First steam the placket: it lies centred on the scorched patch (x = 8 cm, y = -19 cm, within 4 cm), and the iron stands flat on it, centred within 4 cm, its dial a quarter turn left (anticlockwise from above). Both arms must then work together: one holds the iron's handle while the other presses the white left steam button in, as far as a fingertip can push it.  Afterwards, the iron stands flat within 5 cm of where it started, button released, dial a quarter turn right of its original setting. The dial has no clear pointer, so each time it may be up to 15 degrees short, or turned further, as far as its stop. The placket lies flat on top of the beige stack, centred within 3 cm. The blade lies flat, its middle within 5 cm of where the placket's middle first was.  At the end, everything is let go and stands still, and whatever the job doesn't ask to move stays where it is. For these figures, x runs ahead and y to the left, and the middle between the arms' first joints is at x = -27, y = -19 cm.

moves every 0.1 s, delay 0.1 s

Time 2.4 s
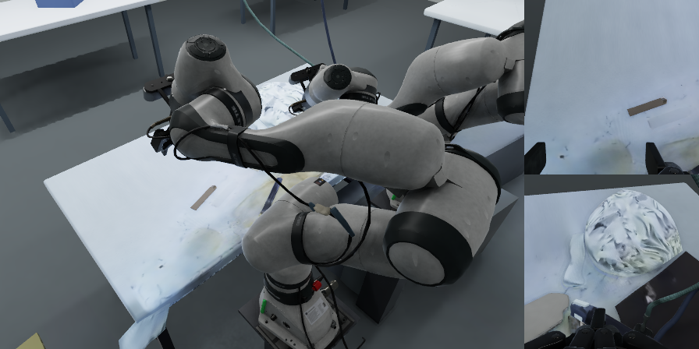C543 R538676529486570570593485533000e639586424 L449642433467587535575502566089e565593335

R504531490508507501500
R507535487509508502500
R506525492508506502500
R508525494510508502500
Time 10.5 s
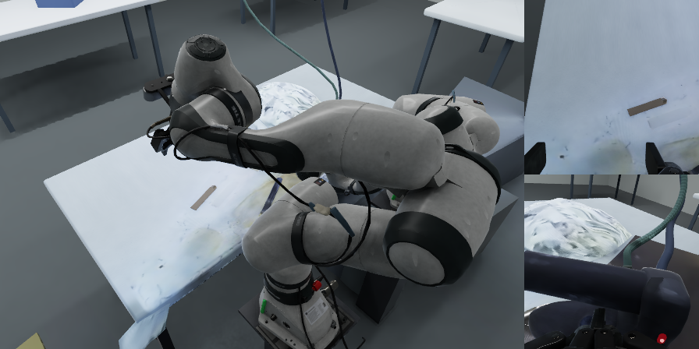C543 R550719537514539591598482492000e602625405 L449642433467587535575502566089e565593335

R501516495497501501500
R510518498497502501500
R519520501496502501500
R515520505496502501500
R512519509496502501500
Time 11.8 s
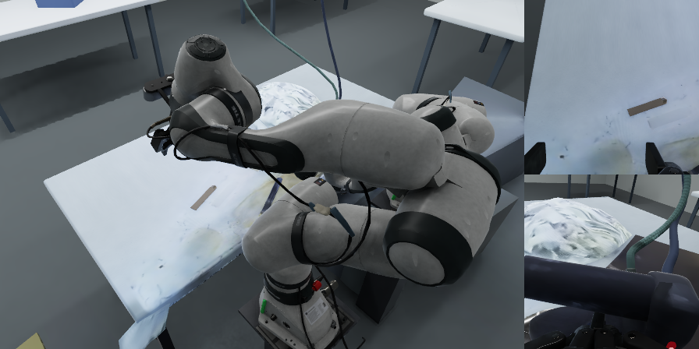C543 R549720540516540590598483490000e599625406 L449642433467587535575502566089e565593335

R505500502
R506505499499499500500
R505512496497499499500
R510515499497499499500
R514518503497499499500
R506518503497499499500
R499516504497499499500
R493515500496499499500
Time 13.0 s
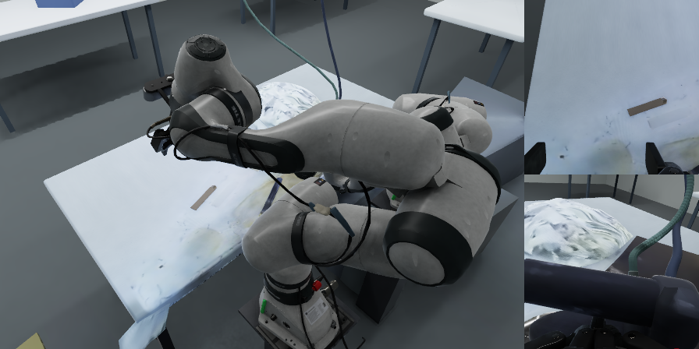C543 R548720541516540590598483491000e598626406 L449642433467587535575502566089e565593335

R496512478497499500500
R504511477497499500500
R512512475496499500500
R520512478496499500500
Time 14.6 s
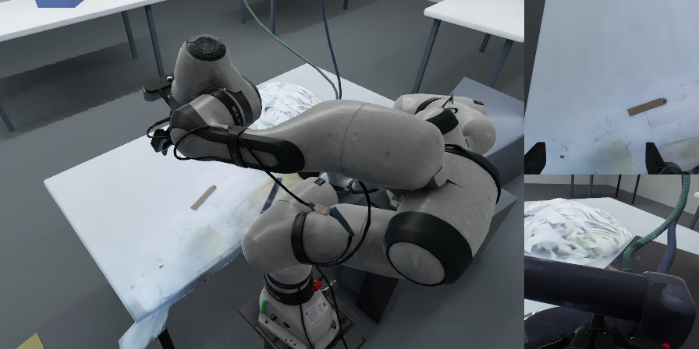C543 R550720540514540591598483492000e600626405 L449642433467587535575502566089e565593335

R485514486497500499500e495498503
R491514481497500499500
R496516477496499500500
R506517477496499500500
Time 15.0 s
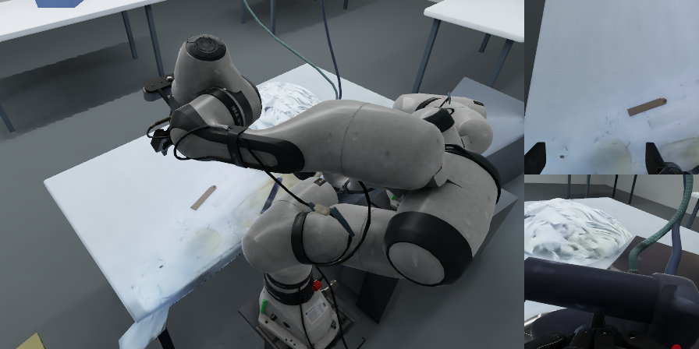C543 R548720540516539590598483490000e598626406 L449642433467587535575502566089e565593335

R513516477496499500500
R520516480496499500500
R527515483496499500500
R528514489496500501500
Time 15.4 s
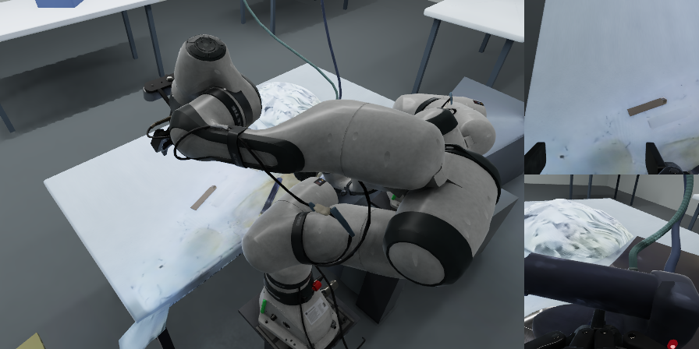C543 R548720539515539591598482492000e600626405 L449642433467587535575502566089e565593335

R530515495496501501500e508493499
R528516500496501501500
R522516504496502500500
R510518505496502500500
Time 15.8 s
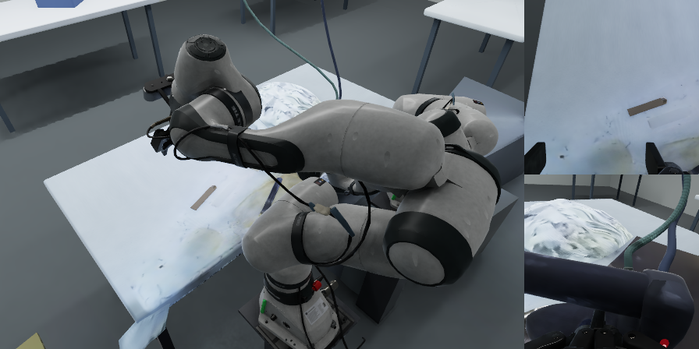C543 R551720539514539591598482493000e601627405 L449642433467587535575502566089e565593335

R501518506496502500500
R493519505496502500500e479504508
R486520504496502500500
R482517499496501500500e480503508
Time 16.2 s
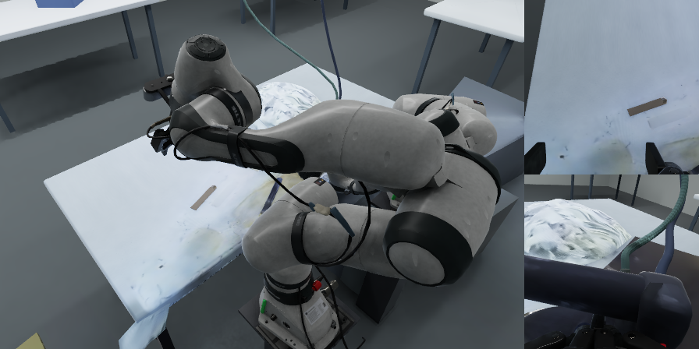C543 R551720540514539591598483492000e601627405 L449642433467587535575502566089e565593335

R478516495496501500500
R481516488496500500500
R484517482496500500500e496499502
R489518479496500500500
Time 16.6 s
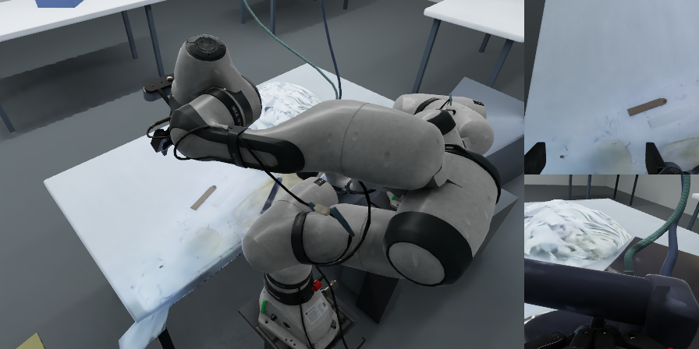C543 R549720541516539591598483491000e599627405 L449642433467587535575502566089e565593335

R497518476495499500500
R506518477495498500500
R513518477495498500500
R519518480495499500500
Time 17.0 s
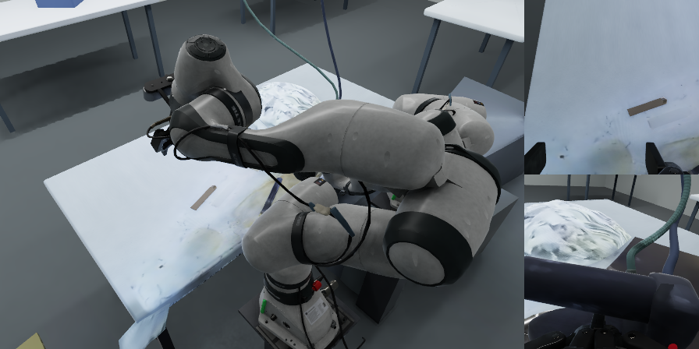C543 R549720540516538591598483490000e599627405 L449642433467587535575502566089e565593335

R525517484495499500500
R524517491495500501500
R523514497494501501500
R519516502494501501500e496495503
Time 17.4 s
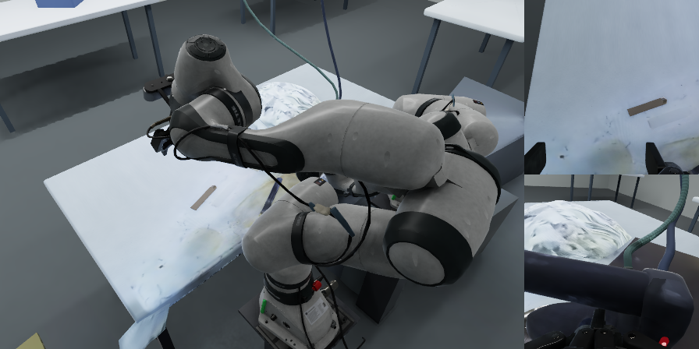C543 R550720539514538591598482492000e602628404 L449642433467587535575502566089e565593335

R515517506494501501500e489498505
R506518506495501501500e485500507
R499518508495501501500
R492519505495501500500
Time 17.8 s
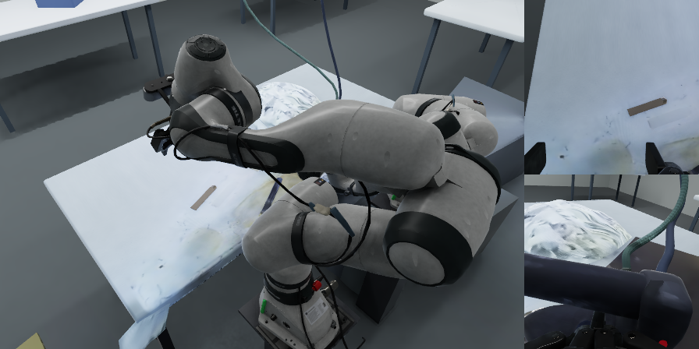C543 R550720540514539591598483492000e601628404 L449642433467587535575502566089e565593335

R485521501495501500500
R482519495495500499500e484503507
R479519490495500499500
R484518484495500499500e494500503
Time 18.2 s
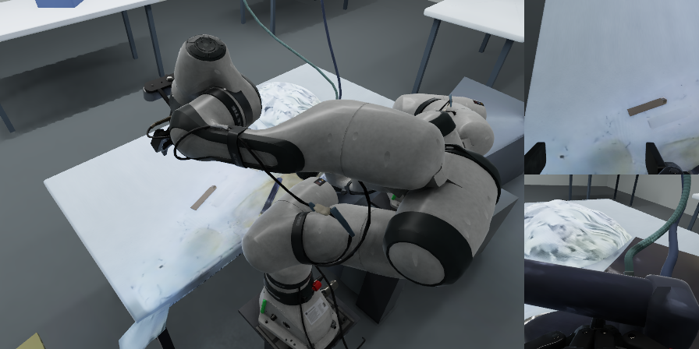C543 R550720541515539591598483491000e599628405 L449642433467587535575502566089e565593335

R486516479495499499500e500497501
R494517477495499500500
R502518474495499501500
R510517475495499501500
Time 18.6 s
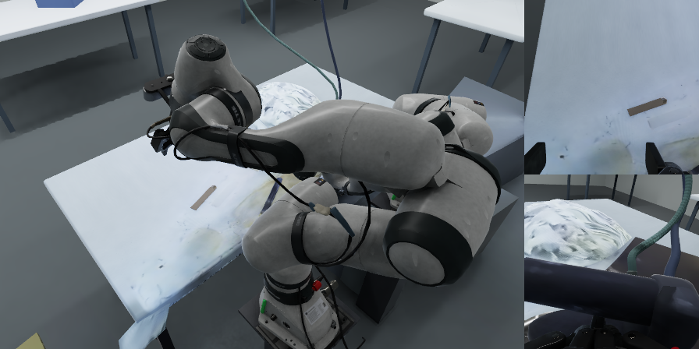C543 R549720541516539591598482490000e599628405 L449642433467587535575502566089e565593335

R516516476495499501500
R518516478495499501500
R520515483495500500500
R521515487495500500500
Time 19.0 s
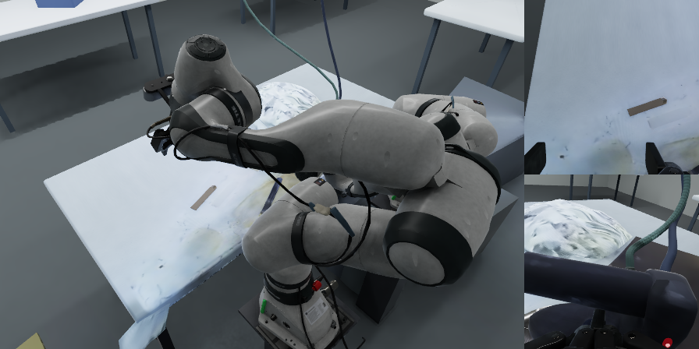C543 R549720538515538591598482492000e602628404 L449642433467587535575502566089e565593335

R522515491495501501500
R522515493495501501500e505490501
R522516496495501501500
R521515498495502501500
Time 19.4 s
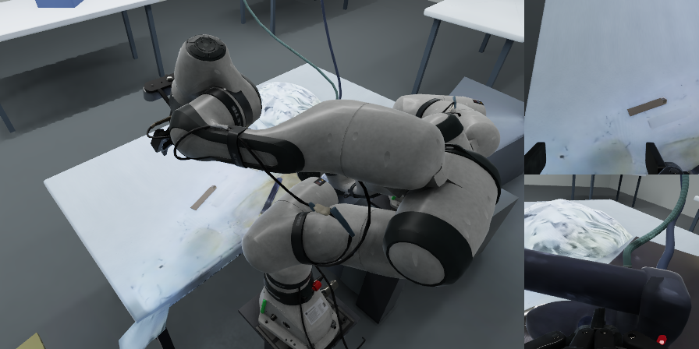C543 R550720538514539591598482493000e603628404 L449642433467587535575502566089e565593335

R519516501495502500500
R519515500495502500500
R519515500495503500500
R519513500495503500500
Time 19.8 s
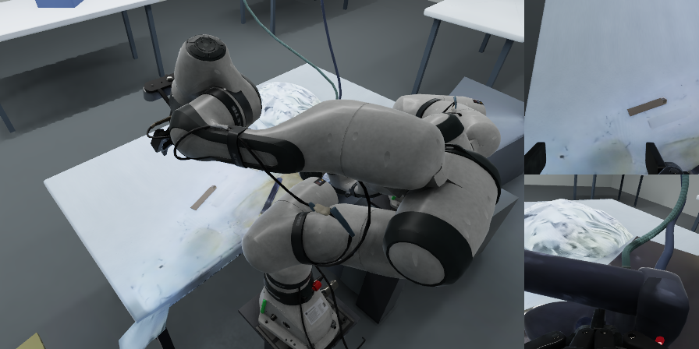C543 R551720539513539591598483494000e603628404 L449642433467587535575502566089e565593335

R519513499496503500500
R519513499496503500500
R500500500500500500500
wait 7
R500498498500502500500
R499496496500503499500
R497495490500503499500
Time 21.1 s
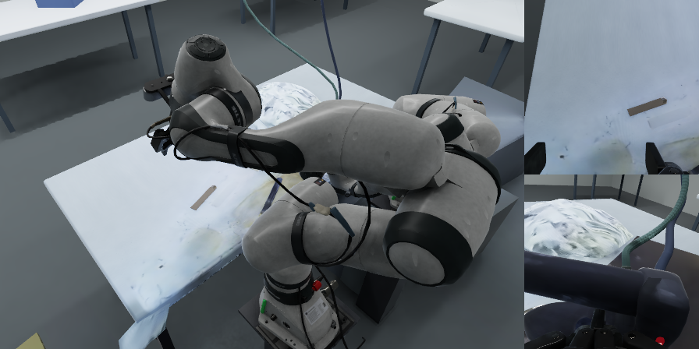C543 R551720539513539591598483493000e604628403 L449642433467587535575502566089e565593335

R495494484
R494492475
R495491470
R496491469
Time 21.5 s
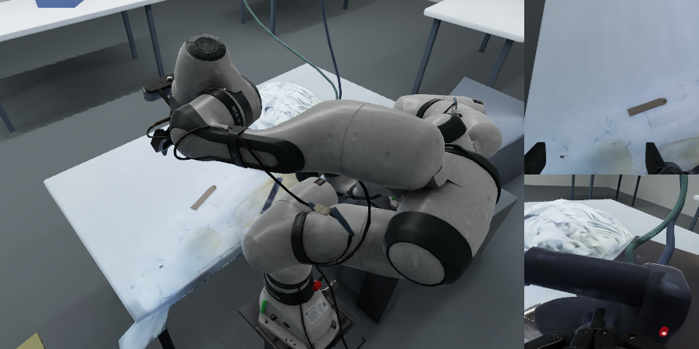C543 R548719534514538591598482492000e606628403 L449642433467587535575502566089e565593335

R499492471
R501493476
R502494481498503501500
R502494484498503501500
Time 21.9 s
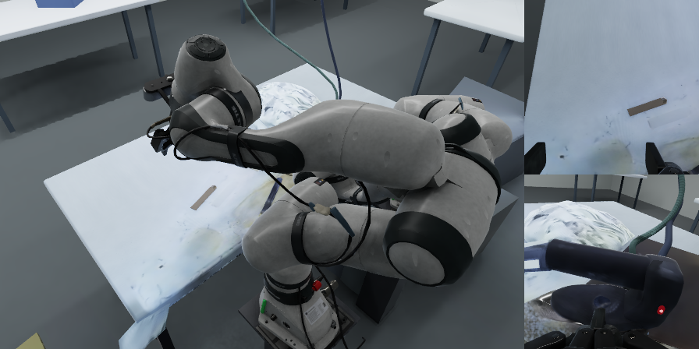C543 R546718527513538592598482493000e611626402 L449642433467587535575502566089e565593335

R503495486498503501500
R503495486499503501500
R503495486499503501500
R503495486
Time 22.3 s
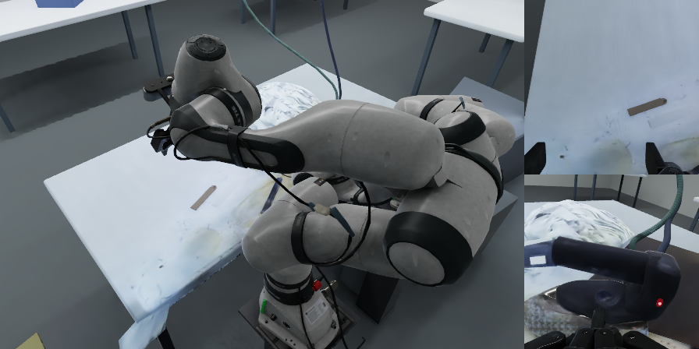C543 R546717525514538591598482493000e612626401 L449642433467587535575502566089e565593335

R504495489
R505496492499503501500
R505496494499503501500
R505496495499503501500
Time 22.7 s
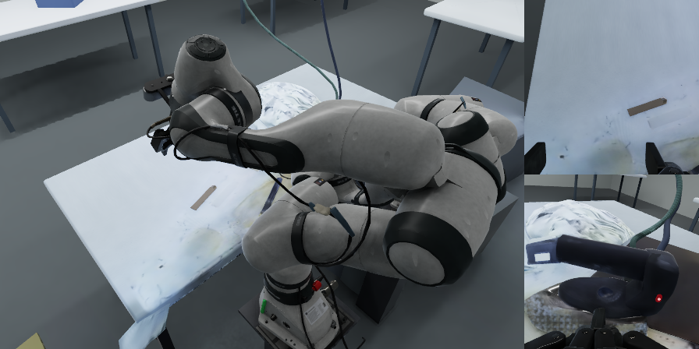C543 R545717523514538591598481493000e614625401 L449642433467587535575502566089e565593335

R505496495499503501500
R505496495499503501500
R504497495
R503498496
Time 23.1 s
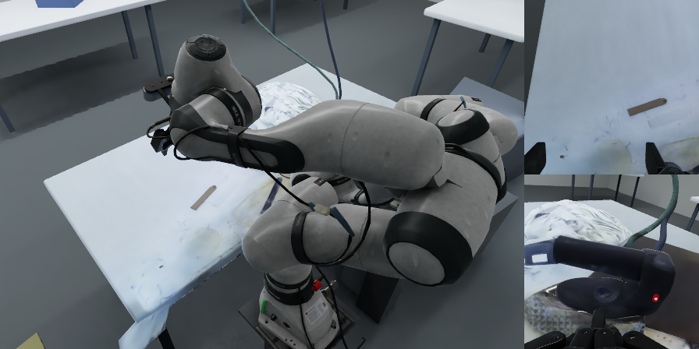C543 R546716522515539591598482491000e614624402 L449642433467587535575502566089e565593335

R502499498
hold
R501499502
R501498502
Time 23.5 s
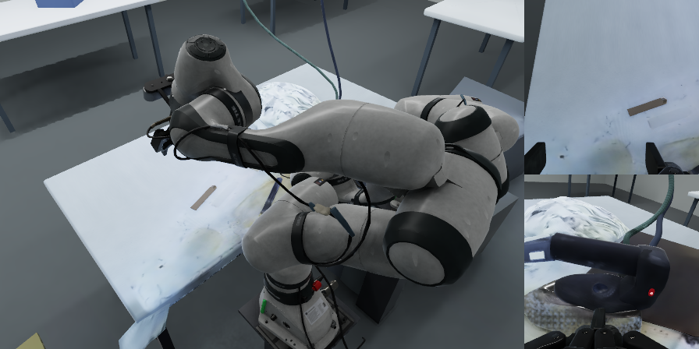C543 R546716521516540590598482490000e614622402 L449642433467587535575502566089e565593335

R501498502
R501499502
R501499502
hold
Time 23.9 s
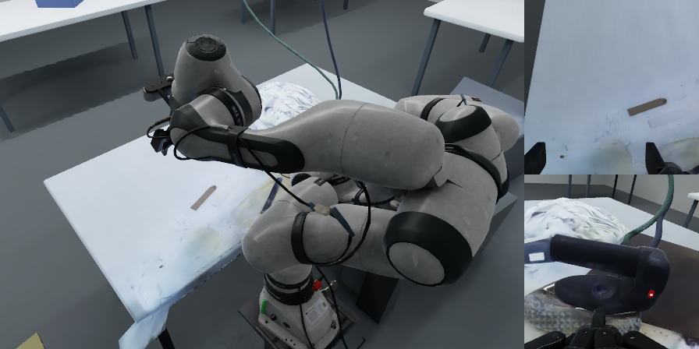C543 R547716522516539591598482490000e614622402 L449642433467587535575502566089e565593335

hold
hold
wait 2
R501502511
R503503522
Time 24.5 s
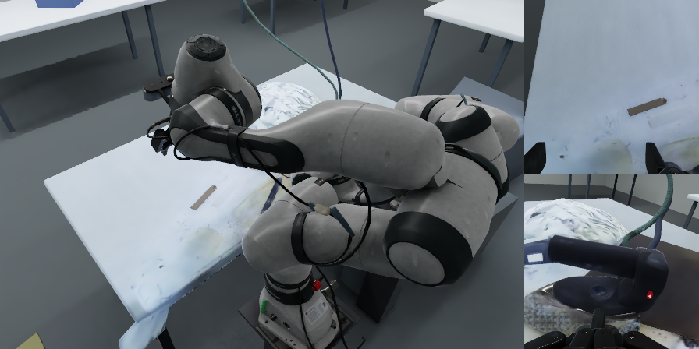C543 R547716522516539591598482490000e614622402 L449642433467587535575502566089e565593335

R503504521
R502505526
R500506526
R499507526
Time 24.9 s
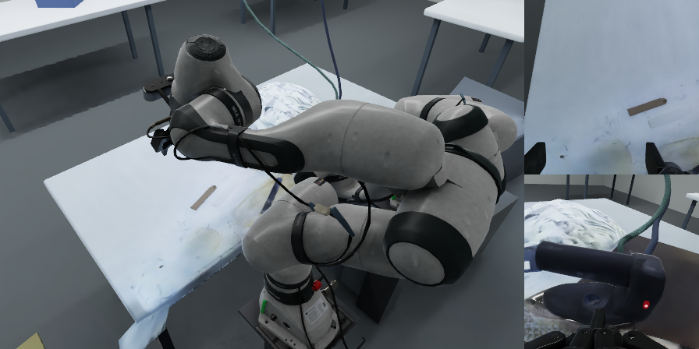C543 R549716526517539590598483489000e612623402 L449642433467587535575502566089e565593335

R498506522
R498506520
R498506517
R498506516500497499500
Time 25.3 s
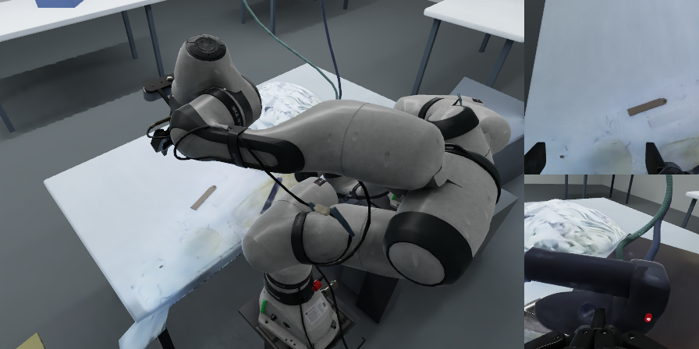C543 R550717531517539590598483489000e608624403 L449642433467587535575502566089e565593335

R497506516500497499500
R498506516
R498506516
R498506516
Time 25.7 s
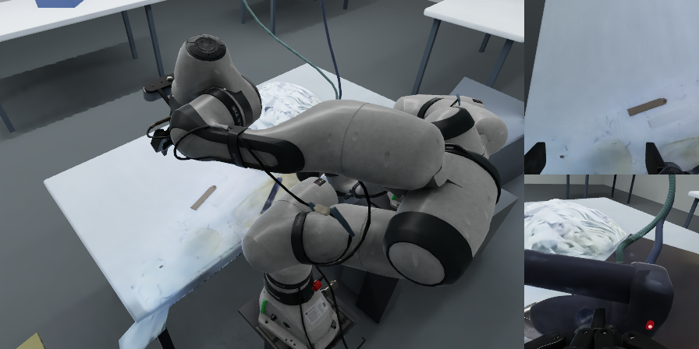C543 R551718534516540590598484490000e607624403 L449642433467587535575502566089e565593335

R497506513
R496505511
R496504508
R495503507
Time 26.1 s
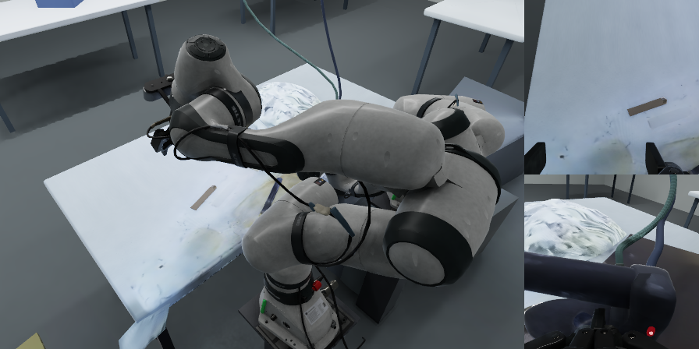C543 R551718536516540590598484490000e605625404 L449642433467587535575502566089e565593335

R495503507
R495503507
R496503507
R497503505
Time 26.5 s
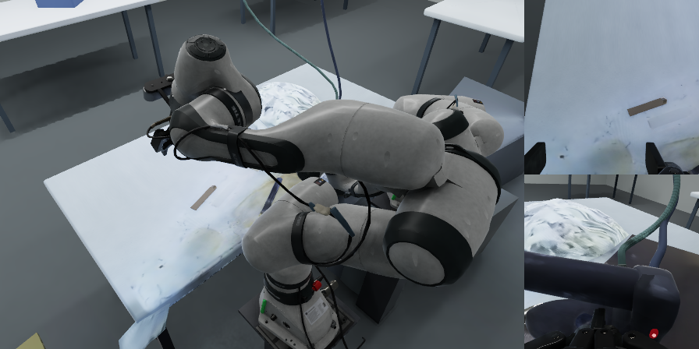C543 R551719537515539591598483491000e604626404 L449642433467587535575502566089e565593335

R497502502
R497501500
R498501498
R499501498
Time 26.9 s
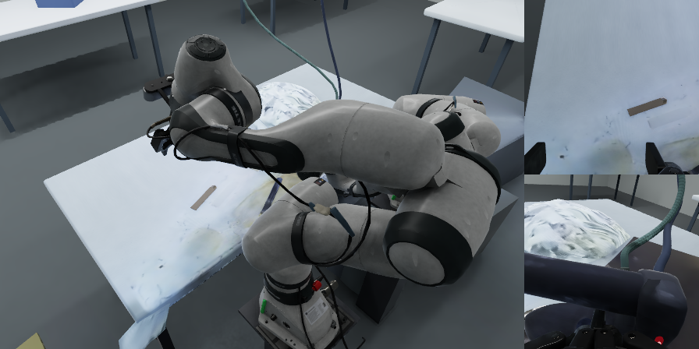C543 R550719538515539591598482492000e603627404 L449642433467587535575502566089e565593335

R500501498
hold
hold
R501503498
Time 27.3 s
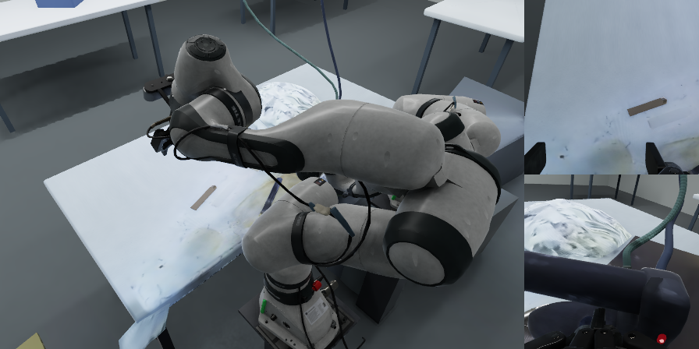C543 R550719538515539591598483492000e603628404 L449642433467587535575502566089e565593335

R501508497499501500500
R501512496498501500500
R501516495497501500500
R510518499497501500500
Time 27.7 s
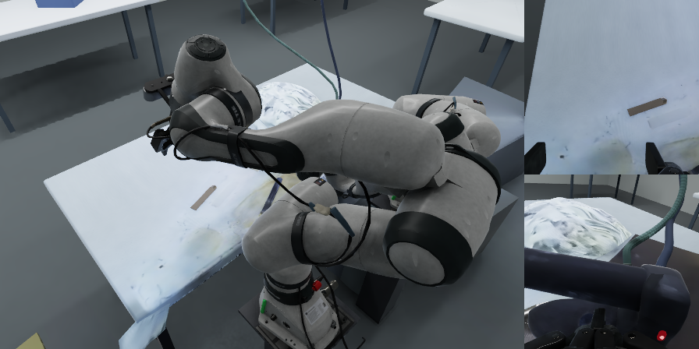C543 R550720537515540591598483492000e603628404 L449642433467587535575502566089e565593335

R518519502496501500500
R514518506496501500500
R510517510496501500500
R502515510496501499500
R495514511496501499500e476502510
R488514509496501500500
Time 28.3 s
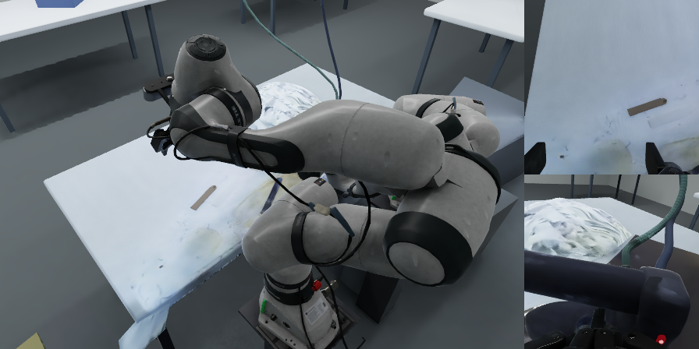C543 R550720539514540591598483492000e603628404 L449642433467587535575502566089e565593335

R480514505496501500500e475503510
R478515501496501500500
R477515494496501500500
R484517486497500500500
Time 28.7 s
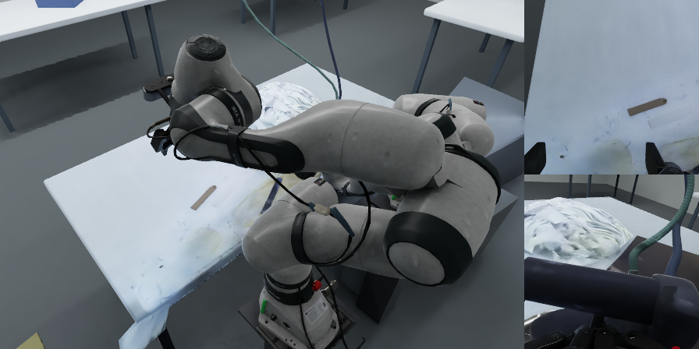C543 R548720541516540590598482491000e599629405 L449642433467587535575502566089e565593335

R489517480497500501500e501497500
R495518476497499501500
R502519474497499501500
R510519475496499501500
